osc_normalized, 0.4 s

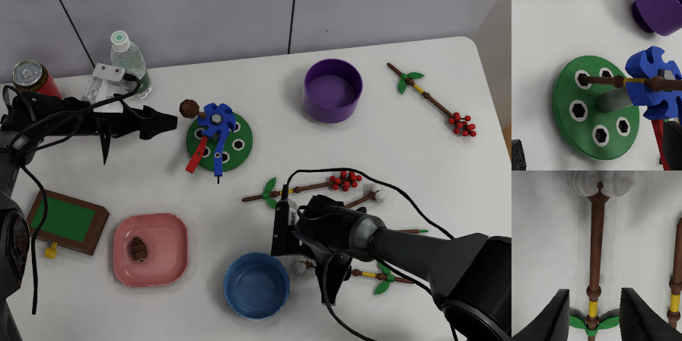R 193 -159 67, -7 -23 -97, 97 -25 -1, 30. L 477 123 104, 19 -76 -62, -50 -62 61, 85. Camera 17 -1 1018, 35 -4 -94, -12 -99 0

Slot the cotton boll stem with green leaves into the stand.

[-0.007, -0.016, -0.147, -0.002, -0.013, -0.014, 0.44, -0.018, -0.039, 0.308, 0.073, -0.108, 0.051, 0.33]
